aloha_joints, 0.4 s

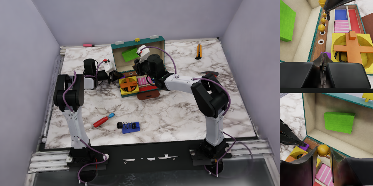R joints 36 116 73 29 -2 -2, 468 41 135, 76 60 -26, 62 -78 0, 27. L joints -2 124 65 35 71 28, 457 135 60, 25 -96 -15, -97 -25 -8, 0. Camera -127 40 890, 48 -1 -88, -5 -100 -2
[-0.036, 2.171, 1.130, 0.609, 1.236, 0.493, 0.00, 0.625, 2.020, 1.271, 0.504, -0.039, -0.030, 0.30]

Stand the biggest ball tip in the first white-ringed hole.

[-0.037, 2.184, 1.131, 0.547, 1.218, 0.487, 0.00, 0.645, 2.169, 1.323, 0.761, -0.017, -0.020, 0.00]
